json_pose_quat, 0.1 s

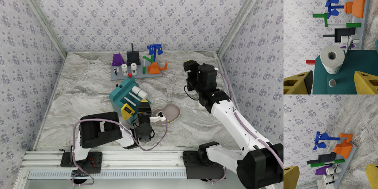R 371 -230 244, 89 13 -44, -39 -30 -87, 80. L 253 -10 135, 100 1 0, 0 0 -100, 49. Camera -112 -3 855, 50 1 -86, 0 -100 -1
{"right": {"position": [0.371, -0.230, 0.244], "rotation": [0.353, -0.705, 0.474, -0.393], "gripper": 0.080}, "left": {"position": [0.253, -0.010, 0.135], "rotation": [0.502, -0.503, 0.498, -0.497], "gripper": 0.049}}

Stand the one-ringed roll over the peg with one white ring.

{"left": {"position": [0.264, -0.010, 0.135], "rotation": [0.501, -0.501, 0.499, -0.498], "gripper": 0.050}}
